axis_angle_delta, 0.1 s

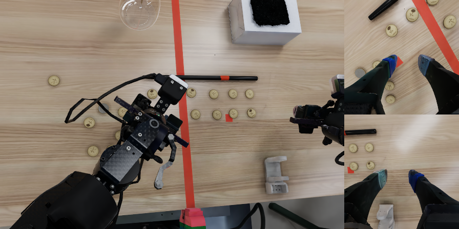R 287 -262 93, 49 -3 -87, -6 -100 0, 33. L 293 75 43, 36 -26 -90, -57 -82 1, 35. Camera 151 201 701, 20 -24 -95, -6 -97 23

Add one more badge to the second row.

right position: 0.0 0.0 0.0; rotation: 0.10 -0.49 0.87 0.1
left position: -0.2 3.6 0.2; rotation: 0.60 0.30 -0.74 1.5; gripper: 3.6
